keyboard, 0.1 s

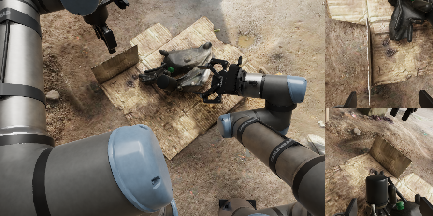R 112 681 299, -85 43 29, 18 -28 94, 88. L -194 628 406, 3 98 -20, 57 -18 -80, 88. Camera 924, -1 96 28, 100 1 0

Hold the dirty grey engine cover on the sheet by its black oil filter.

-
